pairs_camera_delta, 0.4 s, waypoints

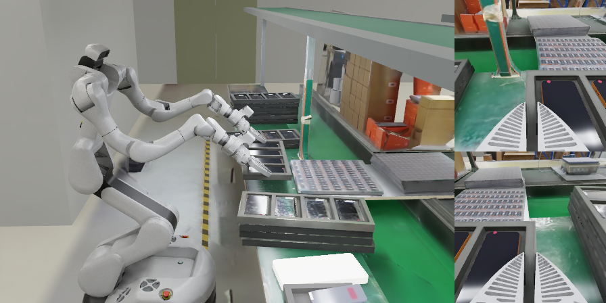R 182 97 1888, 79 59 18, -4 34 -94, 16. L 202 -61 2328, 78 60 18, -4 34 -94, 16. Base. Camera 878, 0 -94 -34

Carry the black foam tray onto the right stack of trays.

R: position x=-3 y=-6 z=-84 rotation rx=+0.0 ry=+0.2 rz=+0.0 grip=-10 | L: position x=+0 y=-6 z=-84 rotation rx=-0.4 ry=-0.1 rz=-0.1 grip=-10
